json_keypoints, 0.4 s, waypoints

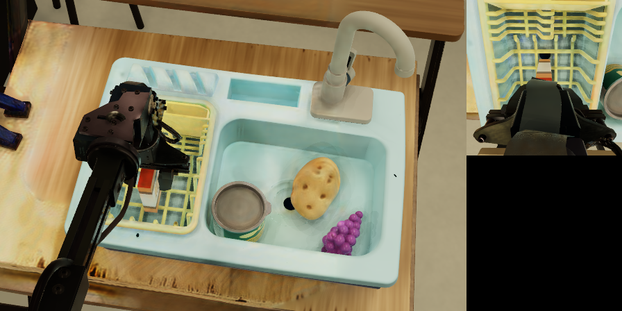R 345 14 103, 0 1 -100, 6 -100 -1, 30. Camera 19 -150 817, 46 9 -88, 19 -98 0
{"arm": {"points": [344.7, 12.8, 222.5, 343.8, 38.6, 102.8, 346.7, -10.8, 102.3]}}

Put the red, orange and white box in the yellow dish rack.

{"arm": {"points": [344.5, 12.6, 274.7, 342.7, 49.7, 155.2, 346.8, -21.4, 154.3]}}
